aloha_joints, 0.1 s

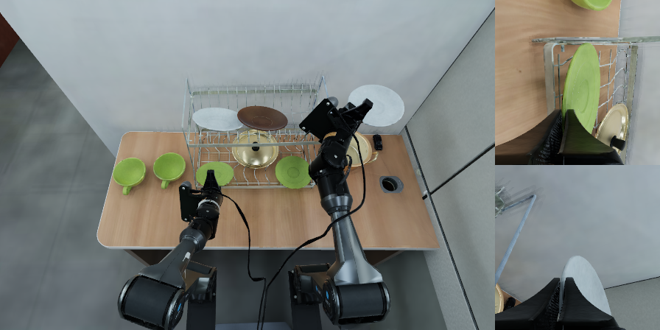R joints 2 66 -59 -71 31 7, 368 -232 368, 89 -41 -19, 0 -42 91, 6. L joints -18 64 -16 -91 -13 -12, 270 131 94, 76 2 -65, 65 3 76, 5. Camera -141 29 936, 51 -1 -86, 1 -100 1
[-0.318, 1.109, -0.271, -1.580, -0.230, -0.210, 0.05, 0.035, 1.153, -1.034, -1.243, 0.544, 0.129, 0.06]

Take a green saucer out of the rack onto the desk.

[-0.316, 1.087, -0.280, -1.584, -0.223, -0.202, 0.00, -0.296, 1.098, -0.870, -1.272, 0.221, 0.205, 0.00]
